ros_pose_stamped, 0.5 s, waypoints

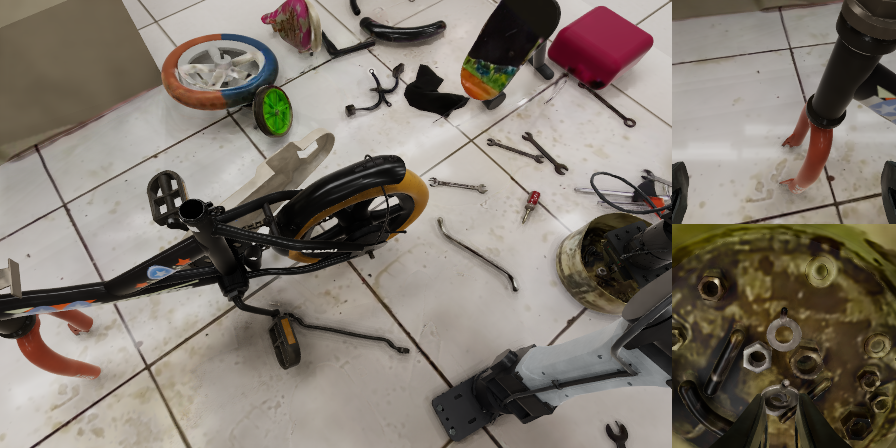R 75 -542 36, -4 -16 -99, -99 17 1, 17. L 276 389 304, 84 0 -54, 0 -100 0, 98. Camera 112 17 702, 37 -19 -91, -45 -89 0
right_pose: {position: {x: 0.0748, y: -0.5423, z: 0.0362}, orientation: {x: 0.643, y: -0.761, z: 0.049, w: 0.065}}
right_gripper: {position: 0.0166}
left_pose: {position: {x: 0.2760, y: 0.3887, z: 0.3037}, orientation: {x: 0.879, y: 0.002, z: 0.477, w: 0.001}}
left_gripper: {position: 0.0982}

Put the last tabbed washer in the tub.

right_pose: {position: {x: 0.0744, y: -0.5439, z: 0.0356}, orientation: {x: 0.644, y: -0.761, z: 0.052, w: 0.065}}
right_gripper: {position: 0.0145}
left_pose: {position: {x: 0.2760, y: 0.3886, z: 0.3039}, orientation: {x: 0.879, y: 0.002, z: 0.477, w: 0.001}}
